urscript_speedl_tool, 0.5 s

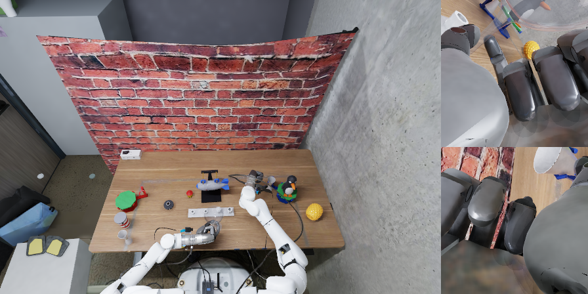R 264 1186 743, 93 27 26, 26 3 -96, 60, tips -74 -129 230, -69 -203 231, -30 -140 134, -6 -137 140, 10 -146 127. L -40 1247 510, 40 -1 92, 91 -14 -40, 7, tips -53 161 214, -53 178 215, -28 154 120, -7 157 116, 12 162 110. Camera 1339, -1 76 65, 100 1 0

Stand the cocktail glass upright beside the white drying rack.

speedl(in_tool([0.000, 0.000, 0.000, 0.00, 0.00, 0.00]), a=5) # right
rq_move(87) # right
set_thumb([0.000, 0.000, 0.000]) # right
set_index([0.000, 0.000, 0.000]) # right
set_middle([0.000, 0.000, 0.000]) # right
set_ring([0.000, 0.000, 0.000]) # right
set_little([0.000, 0.000, 0.000]) # right
speedl(in_tool([-0.011, 0.028, 0.007, -0.10, -0.01, 0.10]), a=5) # left
rq_move(255) # left
set_thumb([0.000, 0.000, 0.000]) # left
set_index([0.000, 0.000, 0.000]) # left
set_middle([0.000, 0.000, 0.000]) # left
set_ring([0.000, 0.000, 0.000]) # left
set_little([0.000, 0.000, 0.000]) # left
